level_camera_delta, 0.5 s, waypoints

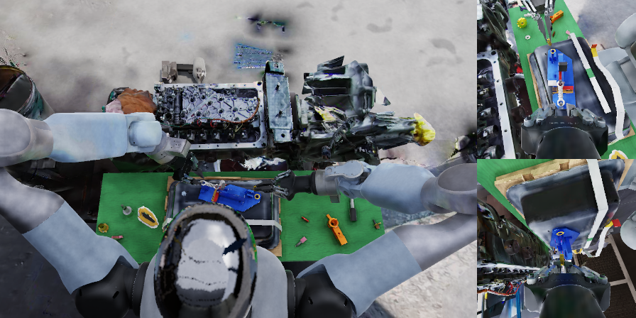R 71 1066 349, -90 43 7, -17 -19 -97, 9. L -103 1070 372, 42 90 -12, -31 2 -95, 24. Camera 1726, 1 92 38, 100 -1 0

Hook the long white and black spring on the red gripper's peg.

R515522490522485504491 L500500500500500500500
